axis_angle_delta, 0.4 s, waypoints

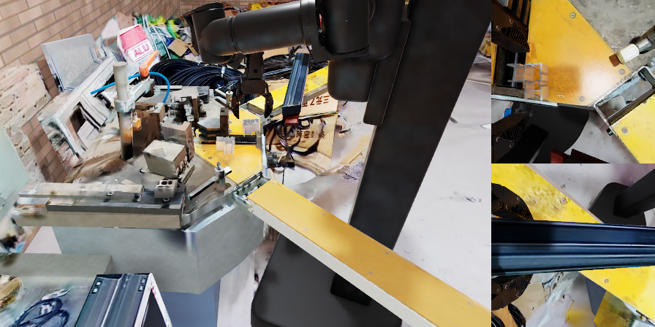R 234 -606 50, -6 33 -94, 99 14 -1, 71. L 288 -55 55, 1 -1 -100, -90 -44 -1, 90. Camera -61 952 643, 28 -75 -60, -94 -35 1

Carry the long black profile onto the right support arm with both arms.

right position: -0.6 -0.7 -0.1; rotation: -0.24 0.42 -0.87 1.2; gripper: 5.0
left position: 0.0 0.1 -0.5; rotation: 0.77 0.52 -0.36 0.4; gripper: 9.1
